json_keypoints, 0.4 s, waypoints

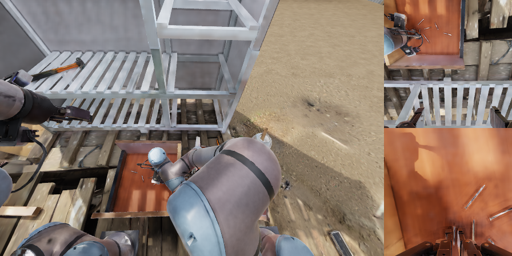R 361 160 44, 7 6 -100, 22 97 7, 11. L 378 367 553, 47 0 -88, 0 100 0, 87. Camera 86 3 897, 59 -2 -81, -2 -100 1
{"right": {"points": [352.3, 153.5, 163.5, 357.2, 145.2, 42.9, 364.1, 175.1, 45.0]}, "left": {"points": [321.2, 366.7, 659.2, 378.0, 420.6, 553.6, 377.7, 313.3, 553.2]}}

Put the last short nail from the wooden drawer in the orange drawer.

{"right": {"points": [354.6, 152.4, 159.5, 360.0, 146.9, 39.1, 365.6, 171.0, 40.8]}, "left": {"points": [321.3, 366.7, 659.2, 378.0, 420.7, 553.6, 377.8, 313.2, 553.2]}}
